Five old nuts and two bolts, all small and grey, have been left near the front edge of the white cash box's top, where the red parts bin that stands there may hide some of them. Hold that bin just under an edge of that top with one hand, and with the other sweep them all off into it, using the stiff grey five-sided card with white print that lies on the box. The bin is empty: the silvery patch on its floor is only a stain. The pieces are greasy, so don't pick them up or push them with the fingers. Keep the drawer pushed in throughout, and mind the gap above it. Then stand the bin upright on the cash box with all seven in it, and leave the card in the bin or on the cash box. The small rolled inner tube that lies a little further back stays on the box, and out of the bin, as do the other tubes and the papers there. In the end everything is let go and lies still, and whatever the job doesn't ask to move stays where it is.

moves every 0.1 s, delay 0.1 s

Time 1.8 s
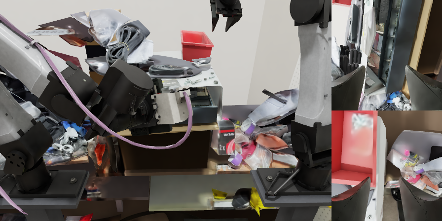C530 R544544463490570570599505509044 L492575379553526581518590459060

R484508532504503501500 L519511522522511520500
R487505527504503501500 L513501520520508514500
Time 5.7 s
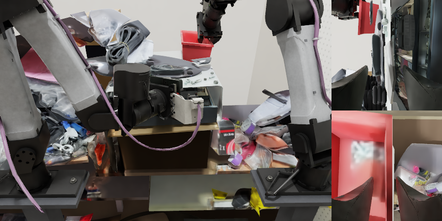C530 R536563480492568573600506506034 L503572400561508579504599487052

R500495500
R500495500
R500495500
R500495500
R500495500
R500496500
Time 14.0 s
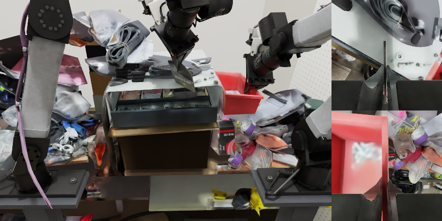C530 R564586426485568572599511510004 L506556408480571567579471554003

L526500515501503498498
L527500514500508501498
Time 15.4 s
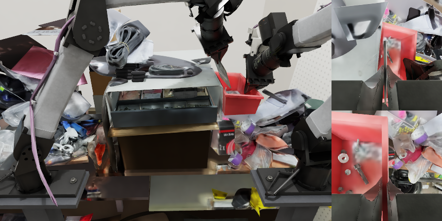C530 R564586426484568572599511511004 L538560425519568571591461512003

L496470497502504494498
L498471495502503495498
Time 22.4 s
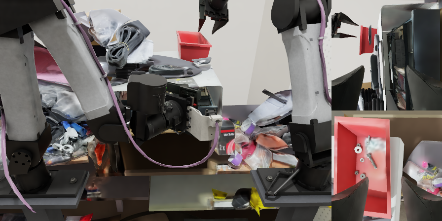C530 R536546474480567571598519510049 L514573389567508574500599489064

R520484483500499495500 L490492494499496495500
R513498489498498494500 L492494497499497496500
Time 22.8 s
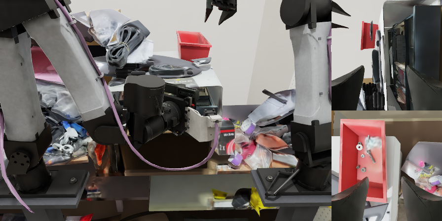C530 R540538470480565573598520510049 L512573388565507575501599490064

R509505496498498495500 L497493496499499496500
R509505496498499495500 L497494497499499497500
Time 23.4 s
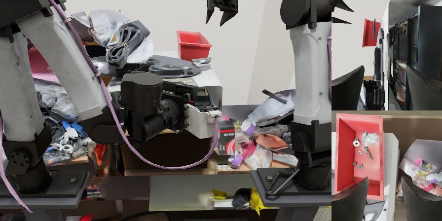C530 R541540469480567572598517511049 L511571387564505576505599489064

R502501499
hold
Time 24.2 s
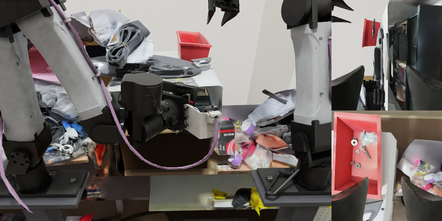C530 R542540469480567572598516512049 L511571387564506576505599489064

hold
hold
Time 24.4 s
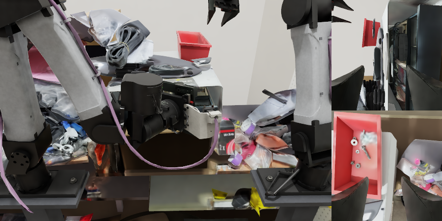C530 R542540469480567572598516512049 L511571387564506576505599489064

hold
hold
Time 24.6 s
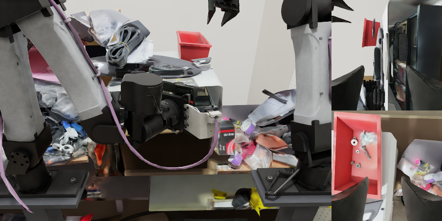C530 R542540469480567572598516512049 L511571387564506576505599489064

hold
hold
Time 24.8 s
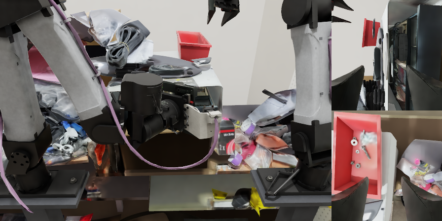C530 R542540469480567572598516512049 L511571387564506576505599489064

hold
hold
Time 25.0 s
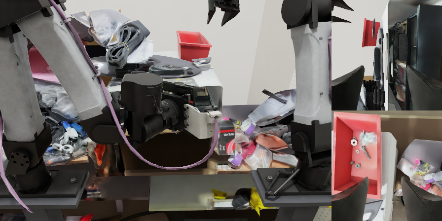C530 R542540469480567572598516512049 L511571387564506576505599489064

hold
hold
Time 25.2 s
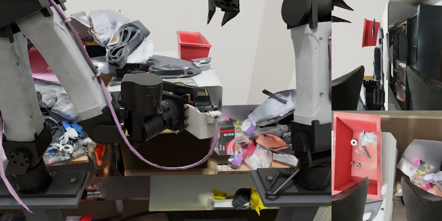C530 R542540469480567572598516512049 L511571387564506576505599489064

hold
hold
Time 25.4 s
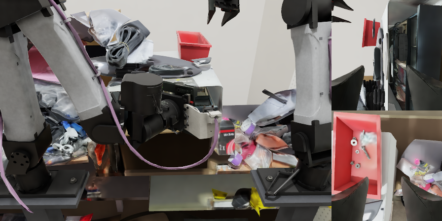C530 R542540469481567572598516512049 L511571387564506576505599489064

done
